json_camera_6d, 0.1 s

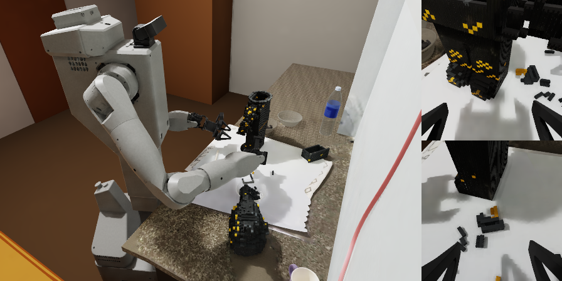R 234 85 1416, 16 3 99, 97 16 -17, 74. L 107 -40 1549, 92 35 16, -7 58 -81, 89. Camera 964, 0 -83 -56
{"right": {"position": [0.234, 0.085, 1.416], "rotation": [0.166, -0.986, 0.007, 0.973, 0.162, -0.166], "gripper": 0.074}, "left": {"position": [0.107, -0.040, 1.549], "rotation": [0.378, -0.739, -0.557, -0.073, 0.576, -0.814], "gripper": 0.089}}

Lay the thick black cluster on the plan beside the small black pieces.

{"right": {"position": [0.245, 0.089, 1.429], "rotation": [0.113, -0.993, 0.017, 0.987, 0.111, -0.120], "gripper": 0.074}, "left": {"position": [0.108, -0.042, 1.552], "rotation": [0.380, -0.738, -0.557, -0.073, 0.576, -0.814], "gripper": 0.089}}
